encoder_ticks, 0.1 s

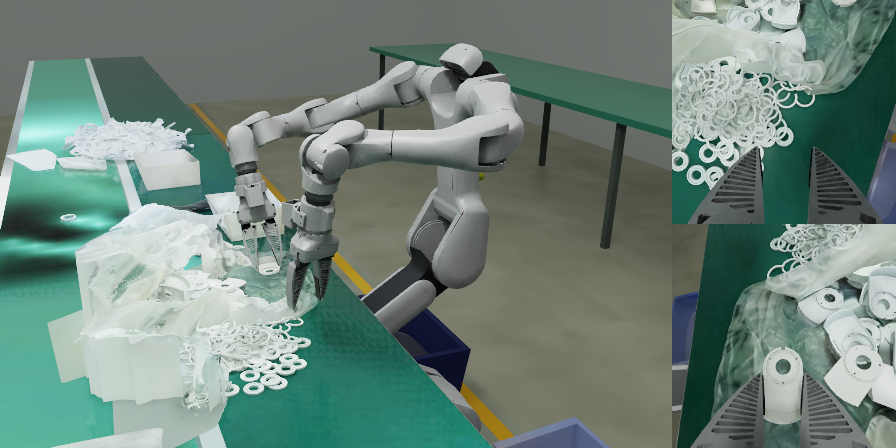R joints -22 -31 -65 -84 5 -54 78, 530 -20 61, -8 40 -91, 99 -10 -14, 50. L joints 2 68 83 -99 -13 49 -77, 535 324 119, 7 -16 -98, -94 -34 -1, 66. Camera 968 1682 810, -33 -88 -34, -94 35 0
1803,1695,1311,1087,2107,1437,2938,50,2072,2823,2998,927,1900,2609,1168,66

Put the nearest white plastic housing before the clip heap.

1958,1747,1135,1211,2237,1559,2940,39,2072,2823,2998,927,1900,2609,1168,66
